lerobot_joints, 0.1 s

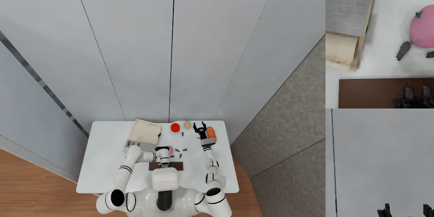R joints 34 116 -58 -8 150 59 -154, 575 -267 182, 98 20 3, 20 -98 -9, 62. L joints -79 -115 159 62 -69 -59 -88, 286 1 20, 11 0 -99, 2 -100 0, 13. Camera -83 1 1403, 55 1 -84, 0 -100 -1
{"right_j1.pos": 34.2, "right_j2.pos": 115.6, "right_j3.pos": -57.9, "right_j4.pos": -7.5, "right_j5.pos": 149.9, "right_j6.pos": 58.7, "right_j7.pos": -153.9, "right_grip.pos": 100, "left_j1.pos": -78.5, "left_j2.pos": -115.1, "left_j3.pos": 158.9, "left_j4.pos": 61.6, "left_j5.pos": -69.0, "left_j6.pos": -59.2, "left_j7.pos": -87.5, "left_grip.pos": 21}

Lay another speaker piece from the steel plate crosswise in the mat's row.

{"right_j1.pos": 34.2, "right_j2.pos": 115.6, "right_j3.pos": -57.9, "right_j4.pos": -7.5, "right_j5.pos": 149.9, "right_j6.pos": 58.7, "right_j7.pos": -153.9, "right_grip.pos": 100, "left_j1.pos": -78.4, "left_j2.pos": -115.9, "left_j3.pos": 159.1, "left_j4.pos": 60.5, "left_j5.pos": -68.8, "left_j6.pos": -58.8, "left_j7.pos": -87.0, "left_grip.pos": 0}
